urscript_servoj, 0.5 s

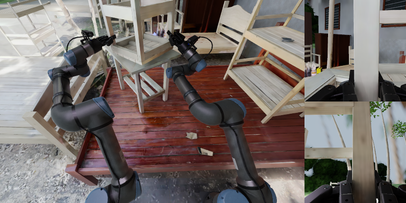R joints -73 -145 -33 33 117 17, 846 -63 645, 58 64 51, 75 -66 -1, 30. L joints -62 -131 -47 14 22 -19, 830 315 631, 75 -65 11, -65 -75 6, 30. Camera -67 33 952, 69 3 -73, 1 -100 -3
servoj([-1.2805, -2.5337, -0.5742, 0.5720, 2.0368, 0.3054]) # right
rq_move(167) # right
servoj([-1.0840, -2.2811, -0.8184, 0.2437, 0.3905, -0.3389]) # left
rq_move(167) # left

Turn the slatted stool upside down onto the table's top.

servoj([-1.2704, -2.5528, -0.6224, 0.6588, 2.0235, 0.2972]) # right
rq_move(254) # right
servoj([-1.0749, -2.2906, -0.8632, 0.3181, 0.3803, -0.3344]) # left
rq_move(255) # left
